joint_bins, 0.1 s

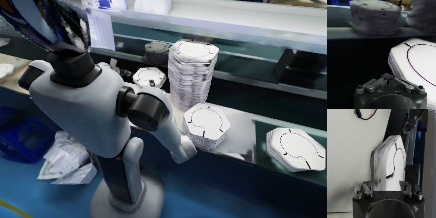R joints -56 69 -11 103 -70 -11 -34, 549 26 52, 77 45 -44, 38 22 90, 70. L joints 47 -47 -1 -81 -54 30 3, 669 238 24, 75 -35 -56, -32 -94 15, 0. Camera -290 -377 833, 62 23 -75, 34 -94 0

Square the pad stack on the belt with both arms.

130 129 128 126 128 128 128 175 125 129 134 128 122 124 124 0
